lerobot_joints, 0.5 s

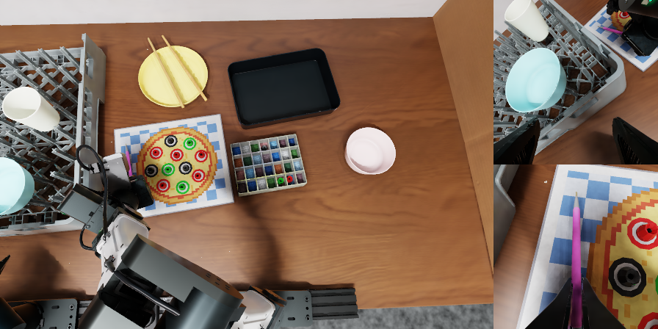R joints 58 111 53 1 27 33, 293 58 17, 64 16 -75, 27 -96 2, 6. L joints -43 15 41 -72 -24 7, 133 222 199, 75 -12 -65, -46 -80 -38, 59. Camera 135 -204 699, 27 -3 -96, -4 -100 2
{"right_j1.pos": 58.2, "right_j2.pos": 111.0, "right_j3.pos": 53.0, "right_j4.pos": 0.5, "right_j5.pos": 26.9, "right_j6.pos": 32.7, "right_grip.pos": 7, "left_j1.pos": -43.3, "left_j2.pos": 14.7, "left_j3.pos": 40.8, "left_j4.pos": -72.5, "left_j5.pos": -23.9, "left_j6.pos": 6.9, "left_grip.pos": 66}

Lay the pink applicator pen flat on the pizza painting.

{"right_j1.pos": 57.9, "right_j2.pos": 111.1, "right_j3.pos": 53.5, "right_j4.pos": 0.5, "right_j5.pos": 26.8, "right_j6.pos": 33.0, "right_grip.pos": 7, "left_j1.pos": -43.3, "left_j2.pos": 14.7, "left_j3.pos": 40.8, "left_j4.pos": -72.5, "left_j5.pos": -23.9, "left_j6.pos": 6.9, "left_grip.pos": 66}
